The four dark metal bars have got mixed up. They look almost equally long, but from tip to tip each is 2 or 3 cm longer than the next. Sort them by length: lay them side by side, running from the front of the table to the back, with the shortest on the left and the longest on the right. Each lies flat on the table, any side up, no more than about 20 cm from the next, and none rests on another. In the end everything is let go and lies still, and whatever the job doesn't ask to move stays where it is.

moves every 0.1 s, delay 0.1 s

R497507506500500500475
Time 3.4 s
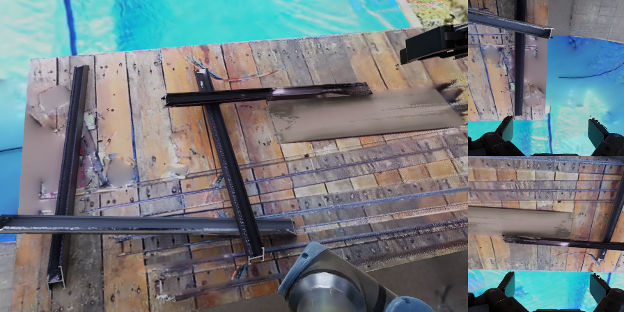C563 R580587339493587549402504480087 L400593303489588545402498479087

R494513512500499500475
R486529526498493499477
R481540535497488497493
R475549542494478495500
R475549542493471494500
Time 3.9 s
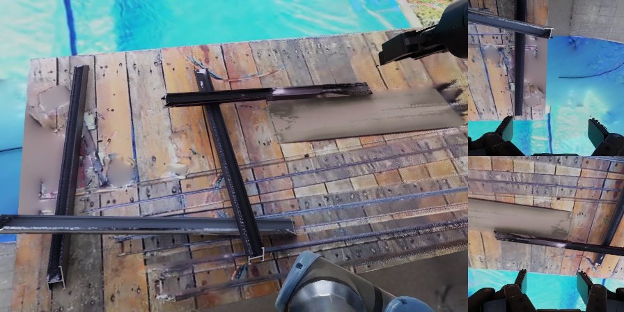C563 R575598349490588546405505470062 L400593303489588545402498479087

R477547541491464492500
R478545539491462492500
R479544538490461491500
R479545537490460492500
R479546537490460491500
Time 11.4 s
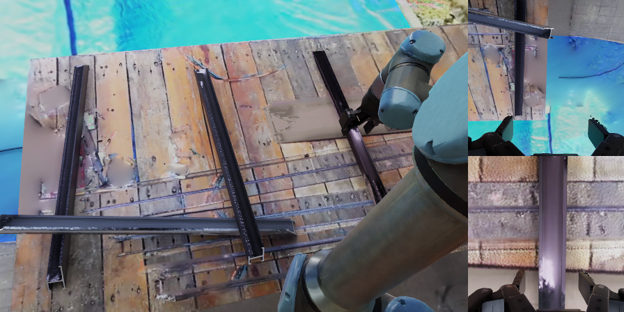C563 R603687368500600500402500479066 L400593303489588545402498479087

R477442497
R464442493
R445454490499499501500
R437468488498499501500
R428486487497499501500
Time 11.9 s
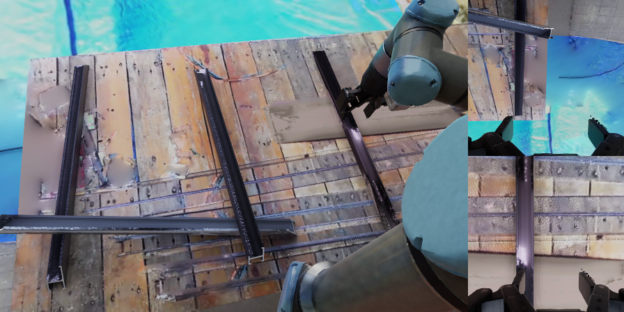C563 R588665365499600499402499479066 L400593303489588545402498479087

R426493486497499501500
R425499485496499501500
R426499485496499502500
R425499486496499502500
R426500486497499502500
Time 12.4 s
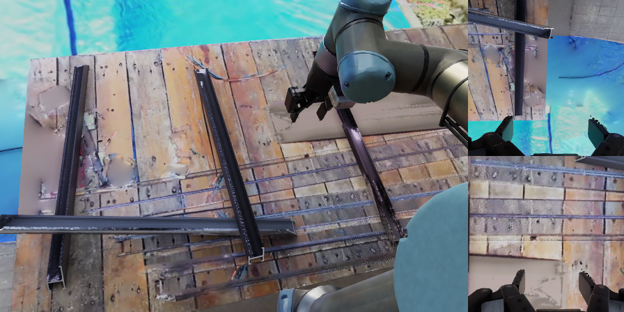C563 R556662358497600494403496477066 L400593303489588545402498479087

R425501485497499501500
R426502485497499501500
R430505486
R433508487
R452513490
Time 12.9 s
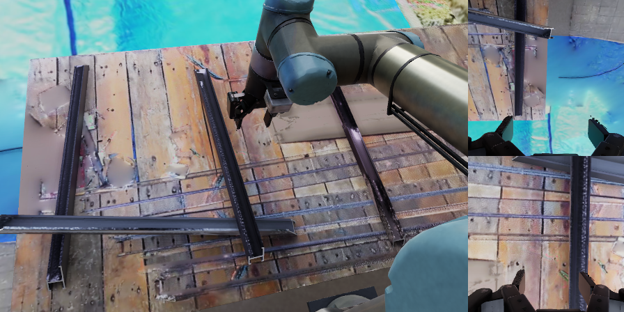C563 R523663351496599489403493476066 L400593303489588545402498479087

R468515494
R488511498
R494505499
hold
hold
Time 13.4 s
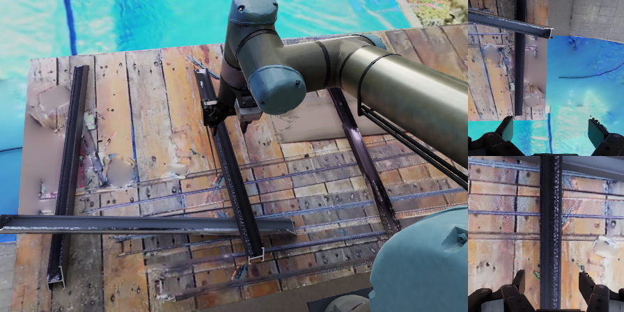C563 R512667349496599490403493476066 L400593303489588545402498479087

R499509498
R499517497
R498531496
R497538496499499500500
R497536495
R498528496
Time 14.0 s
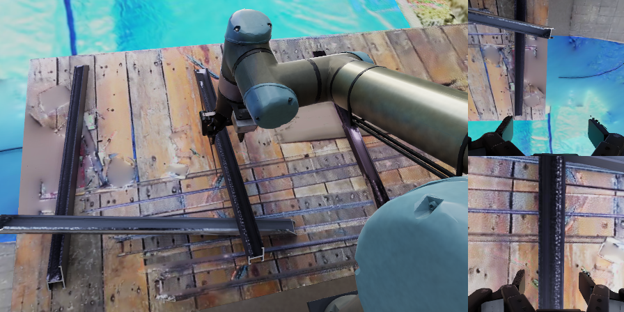C563 R512677348496599489403493476066 L400593303489588545402498479087

R499517497
R499513498
R499507499500500500460
R500504499500500500460
R500501499500500500460
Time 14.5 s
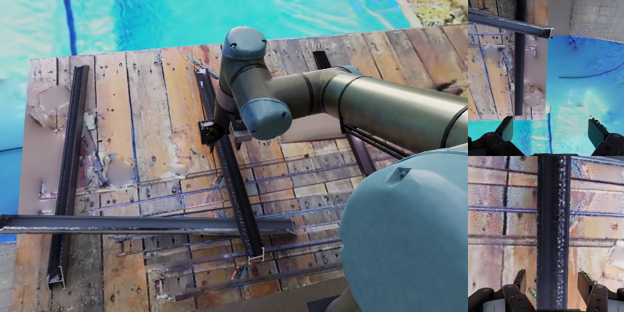C563 R511684347496599489403493475056 L400593303489588545402498479087

R500500499500500500460
R500496500500500500462
R500492500500500500462
R500483500500500500462
R499477501
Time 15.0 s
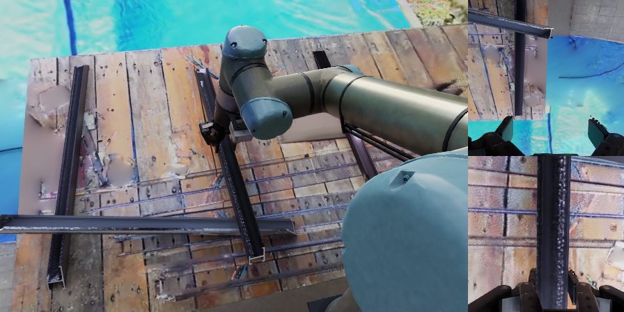C563 R512683347496599489403493475038 L400593303489588545402498479087

R499478501
R499484501
R500492500
R500496500
hold
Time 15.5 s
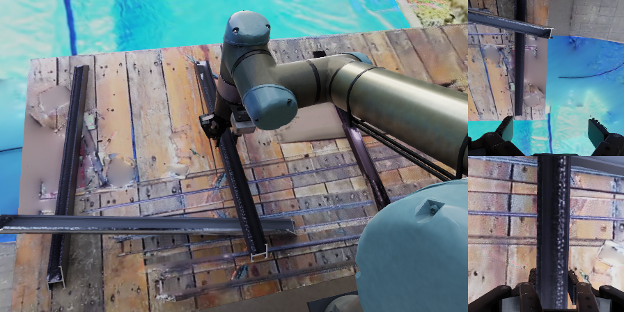C563 R511676347496599489403493475038 L400593303489588545402498479087

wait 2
R507495502
R515490504
R538488509502501499490
R555491513504501498490
R571496516506502497490
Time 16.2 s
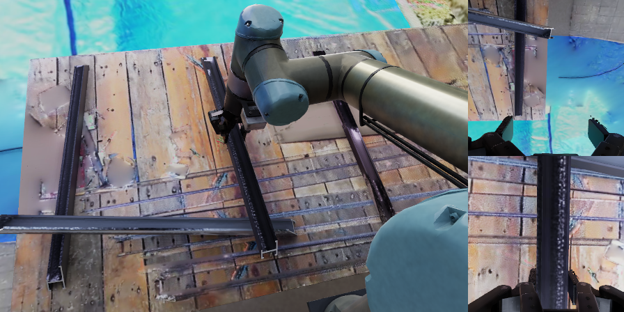C563 R519673349496599490403494476038 L400593303489588545402498479087

R574498517507503497490
R575508517506503497490
R573516517506502498490
R555532513503501499490
R540542509
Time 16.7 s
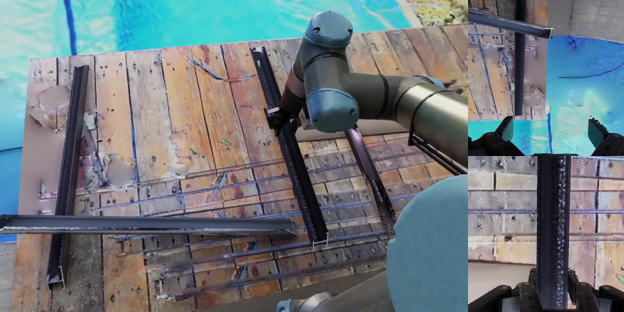C563 R551675357500600500402499479038 L400593303489588545402498479087

R519541504
R511532502
R503519500
R502515500
R501507500
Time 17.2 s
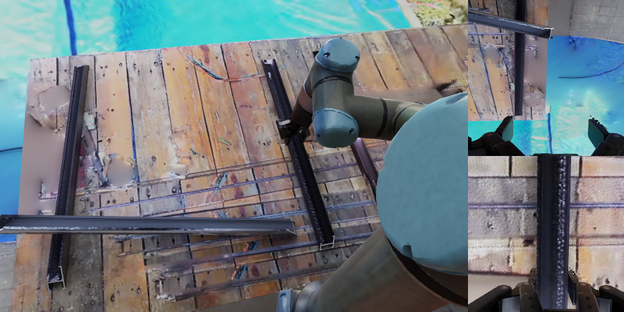C563 R559689359500600500402500479038 L400593303489588545402498479087

R501504500
hold
hold
R500500500500500500527
R500500500500500500527
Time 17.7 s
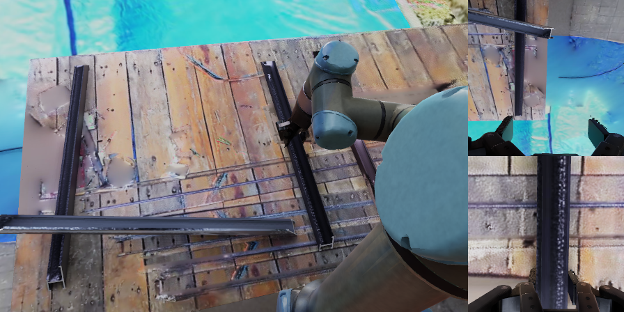C563 R559691359500600500402500479038 L400593303489588545402498479087

R500492500500500500527
R500484500500500500519
R498463498500500500507
R495449497
R483437488500496500500
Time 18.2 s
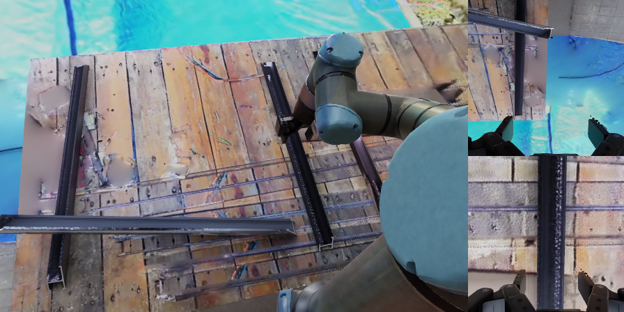C563 R559683358500600500402499479064 L400593303489588545402498479087

R471437480501492500500
R456450468501483500500
R448464462501477501500
R442483458501469502500
R441492457501466502500
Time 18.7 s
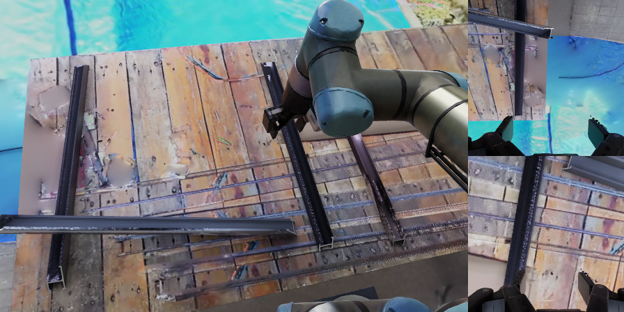C563 R543661346499600500409499458064 L400593303489588545402498479087

R441499457502463502500
R442499457502463502500
R442500456502462502500
R442500457501463502500
R441500457501463502500
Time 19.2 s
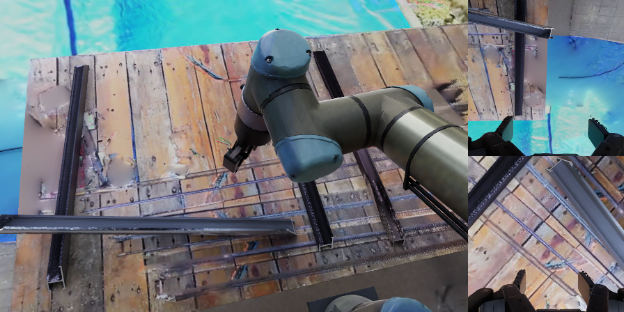C563 R517660327495600501446499416064 L400593303489588545402498479087

R442499457501464502500
R440500456502467502500
R439502455501470502500
R440508456501479501500
R443512458500485501500
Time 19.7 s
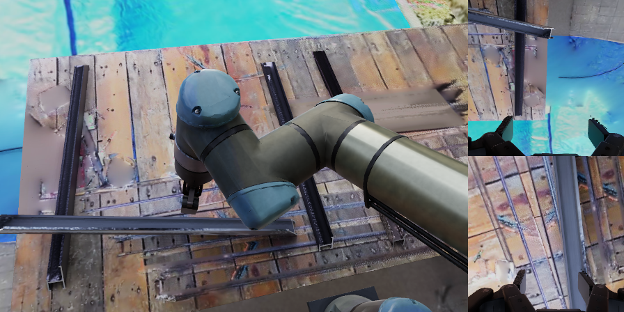C563 R491660307492600500495500400064 L400593303489588545402498479087

R460517470500494500500
R475519482
R491513494
R497507496
hold
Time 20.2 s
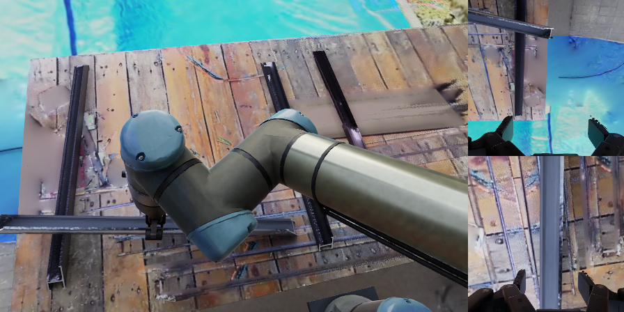C563 R477667297492600499504500400064 L400593303489588545402498479087

hold
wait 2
R499508500
R498517500
R497531500
R497538500500499500500
